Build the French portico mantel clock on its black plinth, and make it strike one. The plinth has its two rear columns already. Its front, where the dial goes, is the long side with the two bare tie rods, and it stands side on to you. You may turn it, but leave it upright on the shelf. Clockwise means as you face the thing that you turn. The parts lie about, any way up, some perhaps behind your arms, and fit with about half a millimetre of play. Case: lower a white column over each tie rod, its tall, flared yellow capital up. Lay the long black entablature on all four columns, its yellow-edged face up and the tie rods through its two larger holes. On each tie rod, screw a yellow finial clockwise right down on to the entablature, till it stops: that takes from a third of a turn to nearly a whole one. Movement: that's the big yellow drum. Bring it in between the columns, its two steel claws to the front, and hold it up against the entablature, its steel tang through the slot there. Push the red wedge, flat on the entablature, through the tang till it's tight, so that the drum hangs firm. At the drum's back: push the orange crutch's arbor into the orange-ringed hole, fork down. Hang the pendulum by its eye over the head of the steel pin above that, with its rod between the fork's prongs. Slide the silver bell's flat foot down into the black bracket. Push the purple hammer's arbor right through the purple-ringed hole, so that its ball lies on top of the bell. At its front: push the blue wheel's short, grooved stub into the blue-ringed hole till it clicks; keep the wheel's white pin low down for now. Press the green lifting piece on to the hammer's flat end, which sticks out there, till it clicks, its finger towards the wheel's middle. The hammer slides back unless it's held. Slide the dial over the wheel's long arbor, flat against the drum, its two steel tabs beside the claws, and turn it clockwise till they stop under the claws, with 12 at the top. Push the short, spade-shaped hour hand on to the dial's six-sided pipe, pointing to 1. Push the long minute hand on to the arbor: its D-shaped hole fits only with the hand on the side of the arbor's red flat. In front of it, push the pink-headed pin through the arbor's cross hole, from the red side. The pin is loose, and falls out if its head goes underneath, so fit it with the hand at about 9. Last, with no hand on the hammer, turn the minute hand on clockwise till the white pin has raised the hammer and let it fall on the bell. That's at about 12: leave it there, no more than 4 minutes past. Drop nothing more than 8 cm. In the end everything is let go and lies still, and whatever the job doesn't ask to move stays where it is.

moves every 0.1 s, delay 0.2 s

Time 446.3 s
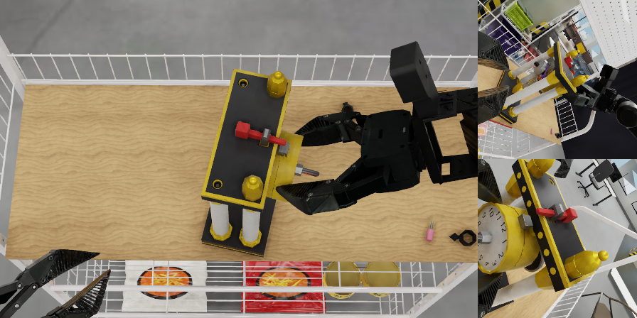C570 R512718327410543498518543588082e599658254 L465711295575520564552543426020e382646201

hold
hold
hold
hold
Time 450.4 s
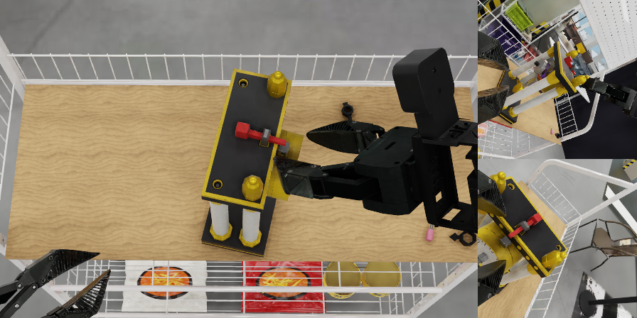C570 R516700327432562539569534564057e618649245 L465711295575520564552543426020e382646201

R488485496499515495500
R489490496499515494500
R489493497499515494500
R489495496499515494500
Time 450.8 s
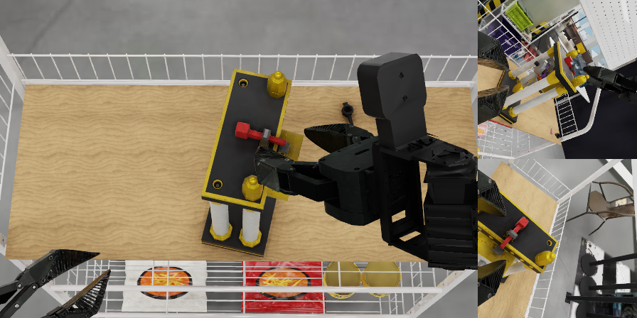C570 R514693326451569554586526544057e614650248 L465711295575520564552543426020e382646201

R490497496498515494500
R489498495498515494500
R490497496499516493500
R489497496499515494500
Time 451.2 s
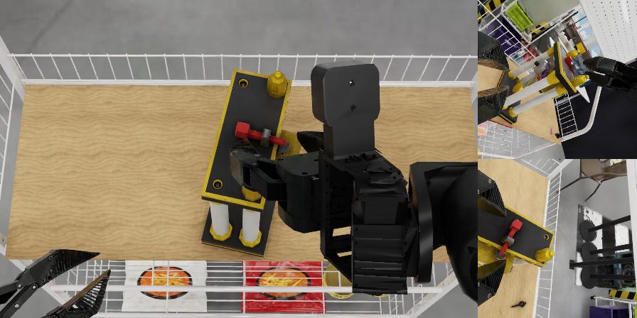C570 R511691326473574562596518521057e605652253 L465711295575520564552543426020e382646201

R490498497499515494500
R492499499499516493500
R491498498498516493500e470438520
R498496502500509494500e482447513
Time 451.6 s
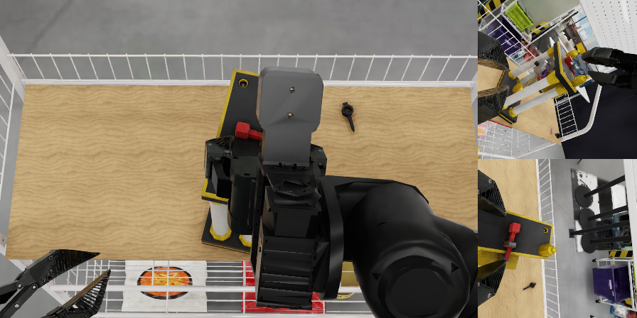C570 R507690324496576565600508497057e592652258 L465711295575520564552543426020e382646201

R503498507503504496500
R503506505500504498500
R500507504499504498500e488486503
R500507505500505498500e487482503
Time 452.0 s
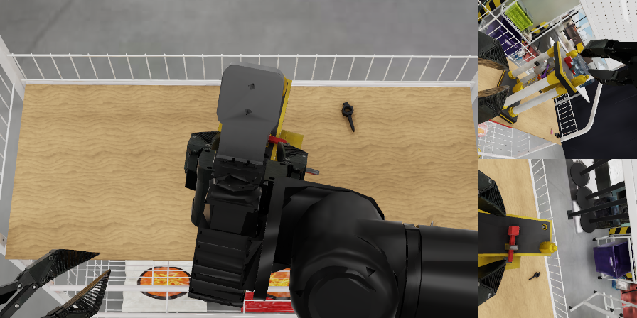C570 R506690324508576564599503484057e584637263 L465711295575520564552543426020e382646201

R501501506501503498500
R501502502
hold
Re499495500
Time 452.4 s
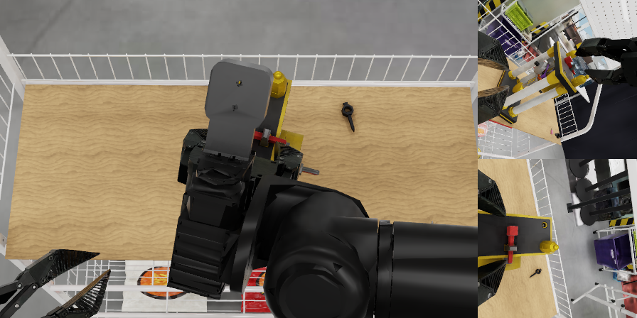C570 R506692326513577563598501479057e580633264 L465711295575520564552543426020e382646201

Re499495500
hold
hold
hold
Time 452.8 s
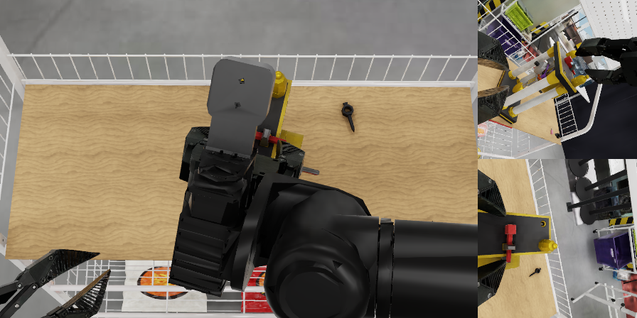C570 R506692326513577563598501479057e580632264 L465711295575520564552543426020e382646201

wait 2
R500504503
R501507505
R503508506e497490500
R502507505e496486500
R503501505
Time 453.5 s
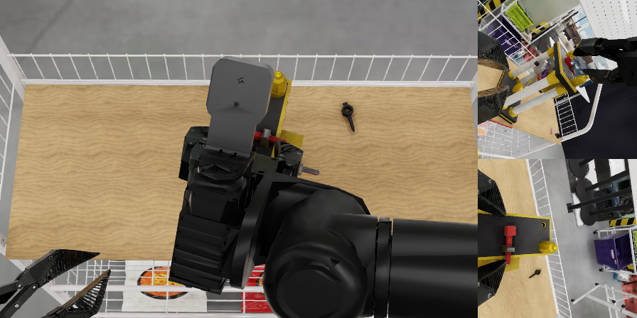C570 R506694327512577563598501480057e580632264 L465711295575520564552543426020e382646201

R503503504
R502504505
R502504504e496489500
R501504502e495486500
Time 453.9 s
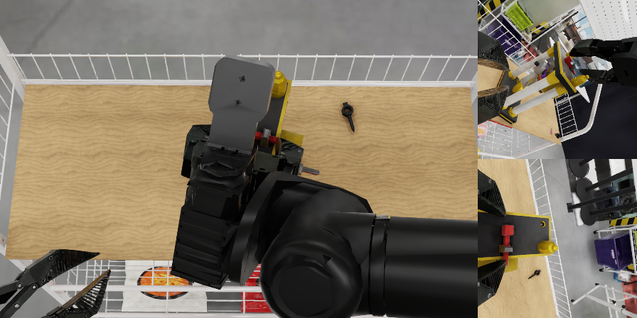C570 R506695329513577563598501480057e579628264 L465711295575520564552543426020e382646201

R502500504
R502501502501499499460
R502500501500500499460
R501500500500500499460
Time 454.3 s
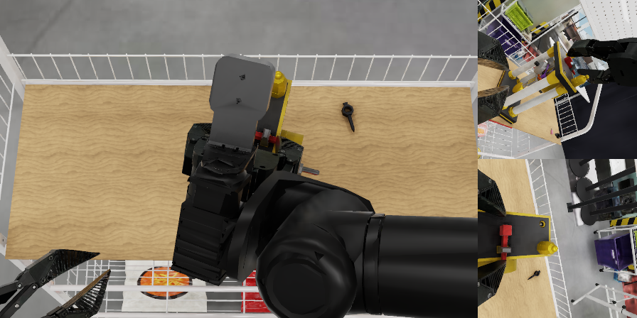C570 R506697329512577563598501480052e578625263 L465711295575520564552543426020e382646201

R500500501500500500466
R500500501500500500466
R500500501500500500466
hold
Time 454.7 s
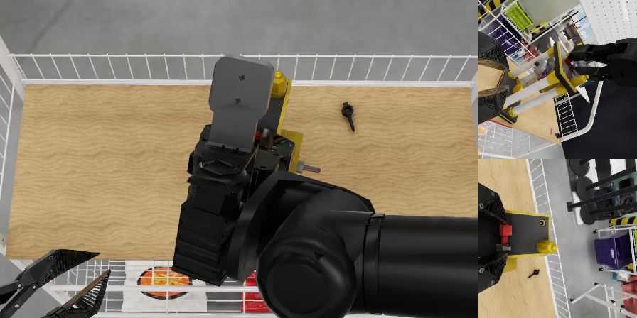C570 R507697329513576563598500480035e577625263 L465711295575520564552543426020e382646201

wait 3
R500500500500500500514
R499500499500500500509
R499497498500500500507
R499495496
R498487490e499483498
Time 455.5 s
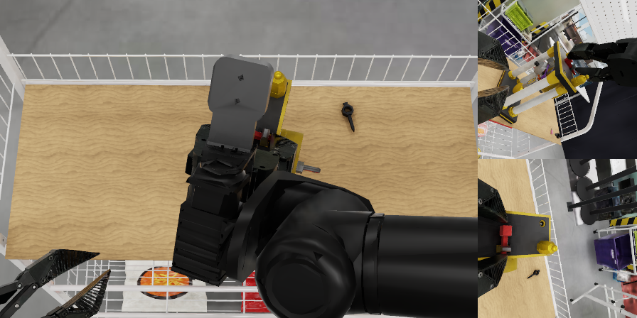C570 R506697329513576563598500480042e577625263 L465711295575520564552543426020e382646201

R497480485e500477497
R496479487
R497486489
R499493494
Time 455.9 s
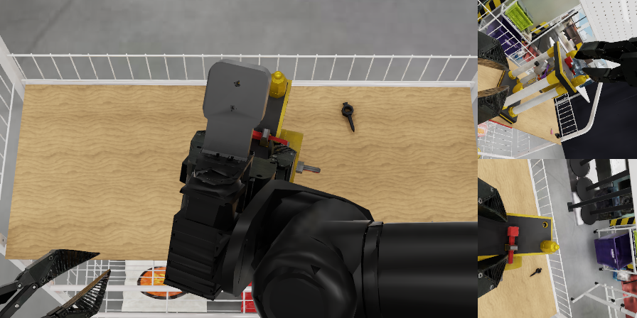C570 R505691325513577563598500480043e577620263 L465711295575520564552543426020e382646201

R500497499e499492498
Re499493499
hold
hold
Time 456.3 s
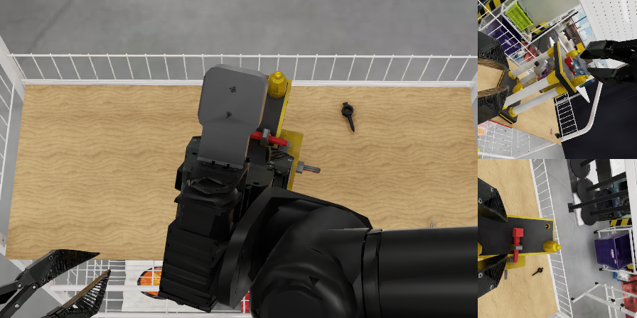C570 R505689323513577563598500480043e577617262 L465711295575520564552543426020e382646201

hold
R502496498496494497495
R503493497492487494495
R504487502492486494500
R504487502492487494500
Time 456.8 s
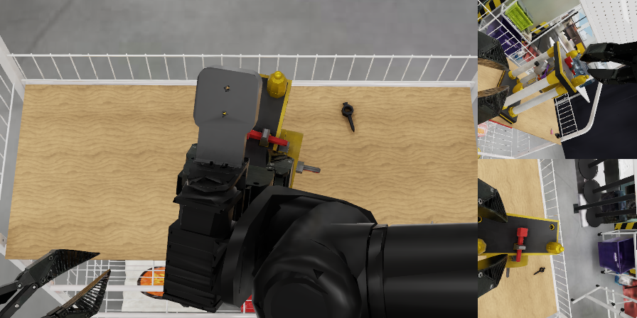C570 R505689321512579560599495488041e578615262 L465711295575520564552543426020e382646201

R505487501493487494500
R505487501492486494500
R509494501492486493500
R513500502493487493500
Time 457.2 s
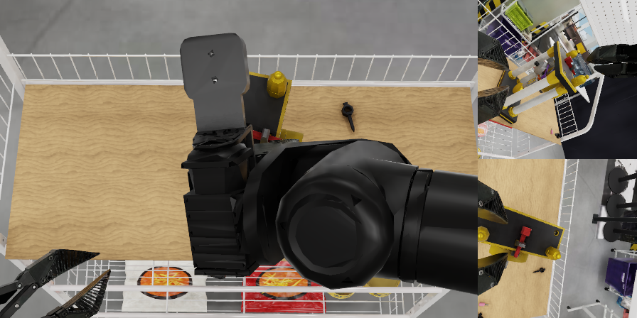C570 R507685320508585552598485511038e580609260 L465711295575520564552543426020e382646201

R522512500492487493500
R528518500491487494500e508514503
R520513501495493496500e508515504
R517515499495494497500
